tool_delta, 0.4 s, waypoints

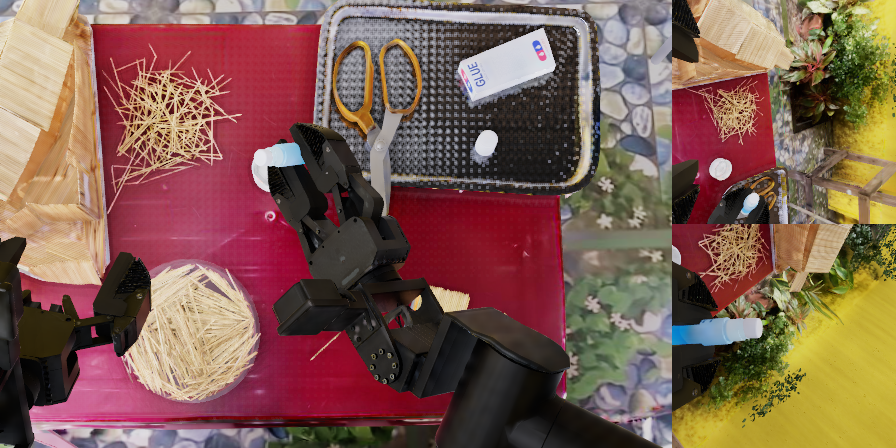R -42 981 311, -47 17 86, 60 -65 46, 15. L -224 873 190, 12 61 78, 99 -1 -15, 82. Camera 1108, 0 97 23, 100 0 0

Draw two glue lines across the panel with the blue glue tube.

R487511449503496401485
